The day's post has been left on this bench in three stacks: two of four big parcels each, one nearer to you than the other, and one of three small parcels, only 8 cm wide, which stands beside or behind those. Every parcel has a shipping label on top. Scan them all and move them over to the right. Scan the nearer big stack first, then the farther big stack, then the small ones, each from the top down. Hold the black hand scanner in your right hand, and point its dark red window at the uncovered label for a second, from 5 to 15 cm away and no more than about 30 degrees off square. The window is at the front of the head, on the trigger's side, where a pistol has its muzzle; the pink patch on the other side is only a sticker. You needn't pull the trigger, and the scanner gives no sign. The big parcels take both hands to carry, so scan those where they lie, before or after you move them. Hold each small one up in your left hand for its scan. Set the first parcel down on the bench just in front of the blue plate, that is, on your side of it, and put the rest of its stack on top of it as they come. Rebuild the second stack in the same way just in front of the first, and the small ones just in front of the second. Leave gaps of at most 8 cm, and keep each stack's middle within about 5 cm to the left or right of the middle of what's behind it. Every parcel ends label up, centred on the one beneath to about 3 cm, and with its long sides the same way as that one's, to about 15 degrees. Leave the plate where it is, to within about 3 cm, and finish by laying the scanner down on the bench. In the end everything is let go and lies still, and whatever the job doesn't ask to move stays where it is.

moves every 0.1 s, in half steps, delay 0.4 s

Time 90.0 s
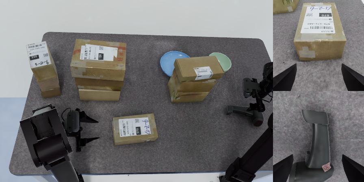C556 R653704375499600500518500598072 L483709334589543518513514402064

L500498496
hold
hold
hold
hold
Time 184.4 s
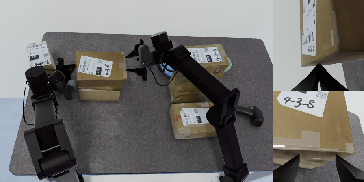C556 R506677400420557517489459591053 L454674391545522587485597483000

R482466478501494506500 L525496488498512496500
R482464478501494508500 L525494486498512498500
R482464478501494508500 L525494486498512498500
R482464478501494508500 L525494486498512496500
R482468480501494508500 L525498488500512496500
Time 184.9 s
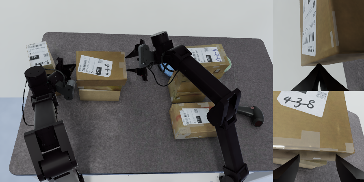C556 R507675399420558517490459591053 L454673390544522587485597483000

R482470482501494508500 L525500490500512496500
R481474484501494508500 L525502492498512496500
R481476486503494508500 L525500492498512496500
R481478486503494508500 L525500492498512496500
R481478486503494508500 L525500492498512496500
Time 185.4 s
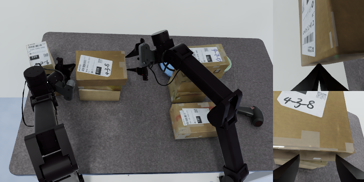C556 R507673398420558517490460591053 L454671389544522587484597484000

R481476486501494508500 L525500492498512496500
R481476486503494508500 L525500492498512496500
R481478486503494508500 L525500492500512496500
R481480488501494508500 L525500492500512496500
R479480486501494508500 L525498492500512496500
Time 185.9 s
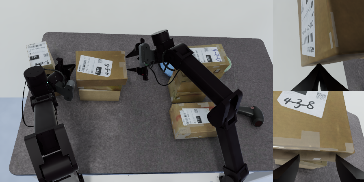C556 R507673398420558517490460591053 L454672389544522587485597483000

R481480486501494508500 L525500492498512496500
R481482486501494508500 L525500492498512496500
R481484486501494508500 L525500492498512496500
R481484486501494508500 L525500492498512496500
R481482488501494508500 L525500492498512496500
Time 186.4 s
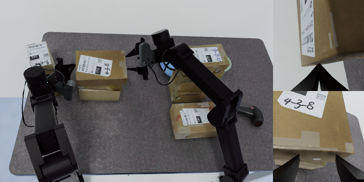C556 R507672398420558517490460591053 L454671389544522587484597484000

R481480488501494508500 L525498492500512496500
R481480486501494508500 L525498492500512496500
R481480486501494508500 L525498492500512496500
R481482488501494508500 L525500492498512496500
R481482486501494508500 L525500492498512496500
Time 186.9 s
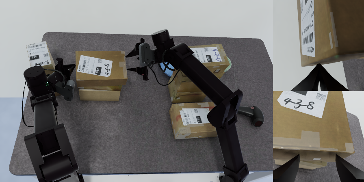C556 R507672398420558517490460591053 L454672389544522587485597483000

R488474477503496508500 L538494481498512496500
R497466468503498508500 L549488472498512496500
R514454455503498508500 L566478462498514496500
R525448446503498508500 L579476453497516494500
R512456459503498508500 L566484462497516494500
R516460461503498506500 L569486464495520493500
R528462454501500506500 L580488459495522493500
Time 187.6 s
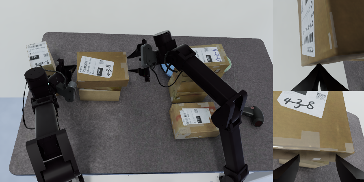C556 R508671396420558517490460591053 L455670387544522587484597483000

R532456453501502506500 L584482455496524496500
R534456453501502506500 L586482458496526496500
R540464453500504504500 L590488458494530495500
R544466454500504502500 L594490456496532496500
R546468456500504502500 L596488456498532496500
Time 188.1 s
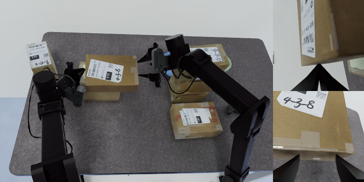C556 R520665385423560521493460591053 L466664379546523586484597483000

R548474458500504504500 L598490457498532496500
R550478460500504504500 L598490459496534496500
R550480462500502504500 L598492461497534494500
R551482466500502504500 L600492461499534494500
R551484468500502504500 L600492461501534494500
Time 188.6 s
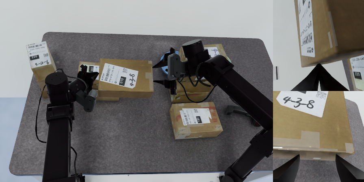C556 R534660375428564526498461592053 L480661373554524580481597483000

R553488471500500504500 L600496463499534494500
R553490473499498506500 L602498465501534494500
R553492473499498508500 L600498465501534494500
R550492474499494510500 L597502467501532494500
R548492474499492512500 L597504469501530494500
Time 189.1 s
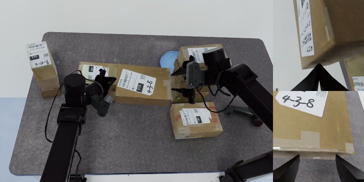C556 R551660367433569529504464593053 L497661368565526572479596484000

R546494476497492514500 L595506470498528496500
R544498476497490516500 L593508470499528494500
R542500478496488520500 L593510472501526494500
R538498477496488520500 L589508474503524494500
R536500479496488522500 L587510474503522494500
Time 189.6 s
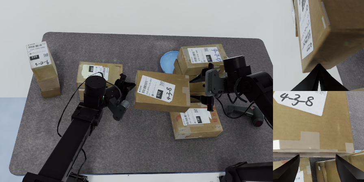C556 R568662363439572532506465593053 L514664365574526562477596486000

R536502479496486524500 L589512476501522494500
R518496480496486526500 L570506478501518494500
R516498479496486528500 L568504482503516492500
R522502478493486532500 L574504485505514492500
R504498478493488530500 L557498487505510492500
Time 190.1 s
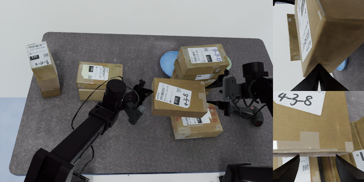C556 R587668361441575530506467594053 L534671362582528550475596487000

R500498478493490532500 L553498491507508493500
R512502481493490534500 L565502494507508491500
R524516482489490533500 L575512491507508491500
R522518484489490535500 L575512495507506491500
R498498482493492534500 L550494500509504491500
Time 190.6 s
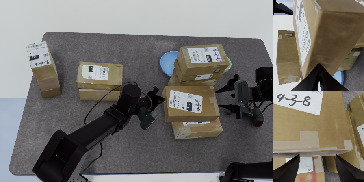C556 R600674361440575528503467595053 L547678359586530542474595485000

R495500484493494534500 L544496502509502491500
R503510486491494535500 L550506504509500489500
R503514486487496533500 L548510502509500491500
R493514485487500531500 L536514505509498491500
R489518485487502529500 L527518512509496491500
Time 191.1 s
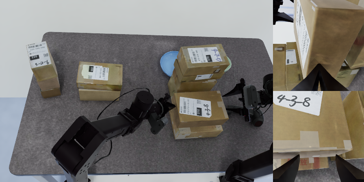C556 R612683363436573522498469595053 L559687357588530537474595485000

R482518482488504527500 L517518512507496493500
R474510480488504525500 L509512511507496493500
R472504479488506525500 L505506510507496493500
R470504477486506525500 L503512510507494495500
R476500478486504521500 L497516512502494498500
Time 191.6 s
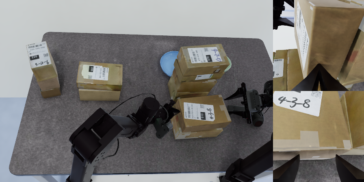C556 R618694364432571518494470595053 L566698356589530535474595486000

R480502480485500515500 L491518515500494502500
R490496479487500513500 L485516515500492504500
R500492480487500511500 L477514514498490504500
R516482477487500511500 L470504495498490504500
R528476476485502507500 L467492489500488504500
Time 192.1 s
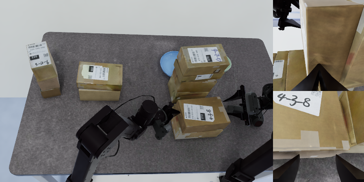C556 R619697365431570520496469595053 L567699356591524534479597490000

R535482471486502501500 L470488501502484504500
R541472470484500499500 L468476501502480504500
R547458470484500499500 L462462497499480506500
R535472465482500498500 L469474509500480504500
R518496461480500498500 L476504526499478506500
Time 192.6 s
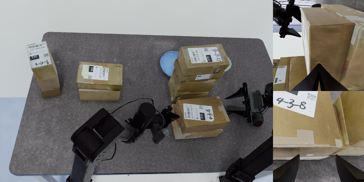C556 R621694366427565519496467594053 L566697350593523529479597490000

R509510465480498498500 L479520534497478508500
R511510467482500496500 L481512536499478506500
R511510467482500496500 L481510536500480504500
R511508467482500496500 L481508536502480504500
R506506474486500499500 L483506531502482502500
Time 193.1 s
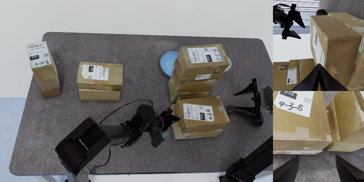C556 R626686367426564520497467594053 L563691344593523529478597491000

R503504484492500499500 L490504519500488502500
R503502492 L493502511500494502500
R502500496 L495502506
R500500498 L498500504
hold
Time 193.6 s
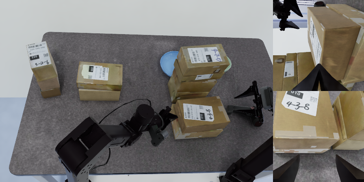C556 R627687364427566516496473596053 L561692347590525535477597489000

hold
hold
hold
hold
hold
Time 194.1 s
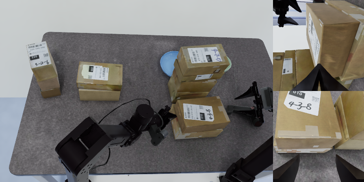C556 R627688363427567515496474597053 L561692348589526537477597488000

R506504501498500496520 L475494508500496500500
R514506503497502490520 L453490514
R519508508495504488510 L436488516500494500500
R521510510493506485500 L432490514500494502500
R521510510493506485500 L430490514500494502500
R513508507495504490500 L459496506
R513508509495504490500 L459498504498498502500
R517512512495504486500 L445494509498494502500
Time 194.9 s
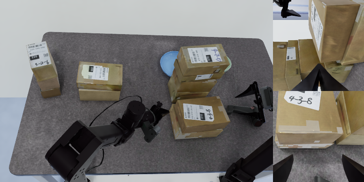C556 R630689363431571514496477597072 L551689352587525542478597488000

R523514514493506483500 L430488516500492502500
R515510511495504488500 L457496506
R515510509495504488500 L457498506498496500500
R517510512495506486500 L445494509498492500500
R521512514495506484500 L430490516498490500500
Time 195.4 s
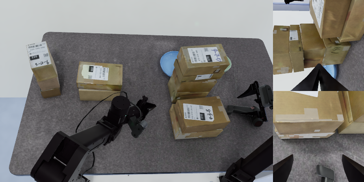C556 R634691364439578512497482598072 L536686356584525548478597487000

R515508511497504490500 L457496506
R515510513497504488500 L459498506498496500500
R517512514495506486500 L445494509498492500500
R521512516495506484500 L430490516500488500500
R515510513497506488500 L459496506498494500500
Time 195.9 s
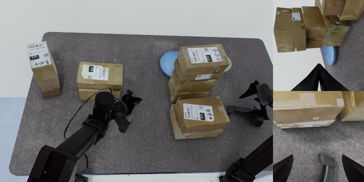C556 R637693366448585511499487599072 L522683361580525555479597486000

R513510513497506488500 L459496506498494500500
R515510513495506486500 L445490513500492500500
R519512516495506484500 L432488518500488500500
R515510513497504488500 L459494508
R515510515497506488500 L459496508500496498500
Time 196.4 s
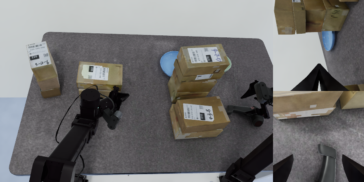C556 R641695367458590509502492600072 L509681364575525561480597484000

R515510515497506486500 L445494513500492498500
R518512518497508484500 L432492518500490498500
R513508515499506488500 L459494510
R513510515499506488500 L459498508500496498500
R515512517497506486500 L447498513500494498500
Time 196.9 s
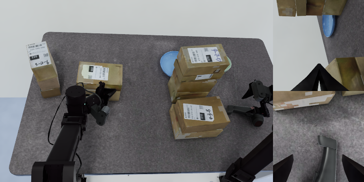C556 R644697369468595506505496600072 L495679368569525568482597483000

R518514520497506484500 L432498520500490498500
R513508515499504488500 L459498510
R513508515499506488500 L461502511500498498500
R515510517499506486500 L446504515502498498500
R516514522498508482500 L432506520502494498500
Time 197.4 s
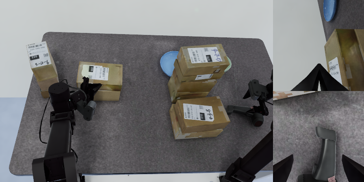C556 R647699370478597503509499600072 L482678372563524574484597482000

R513508517499506488500 L459502510
R513508517501506488500 L461506513502500498500
R515510517501506486500 L450512518502500496500
R512510519499506486500 L442516519502498496500
R509510515499504490500 L461508513
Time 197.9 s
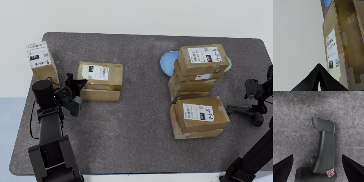C556 R650702372489599500513501599072 L467679376558523578487597481000

R505504512501502494500 L471508511
R503502510 L475512510502502498500
R501502510 L477514508
R501502510 L481510506
R501502510 L486508505
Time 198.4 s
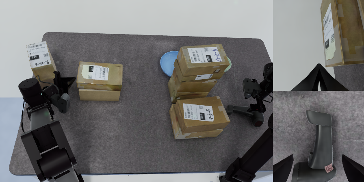C556 R652704374498600498518502598072 L454682381556521580489598482000

R501500508 L490508503
R499500506 L492508503502502498500
L492508503
L490506503
L492506501
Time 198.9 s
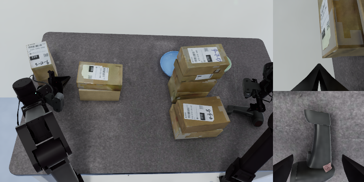C556 R653704374499600499518502598072 L448684383556520581489598483000

L498504500
L502504498
L504502498
L504502498
L504502498
